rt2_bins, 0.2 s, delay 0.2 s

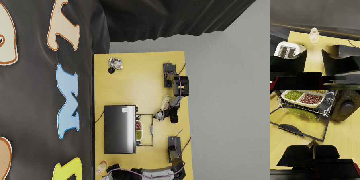R 149 43 30, 90 30 -32, 32 -95 1, 0. L 482 384 235, 83 12 -55, 15 -99 1, 56. Camera 294 -48 1384, 0 -11 -99, -100 4 0

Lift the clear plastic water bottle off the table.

0 133 127 145 126 127 127 255 148 132 121 128 128 128 90
